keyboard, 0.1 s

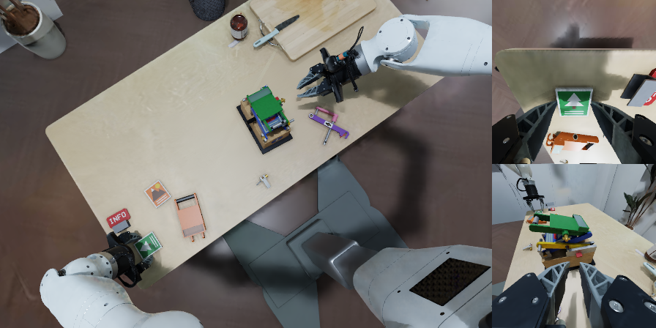R 156 770 334, -78 59 -21, -25 1 97, 14. L -295 890 -97, 28 94 19, -57 0 82, 55. Camera 903, 0 99 17, 100 0 0

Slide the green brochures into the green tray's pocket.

R> x1 L> x41
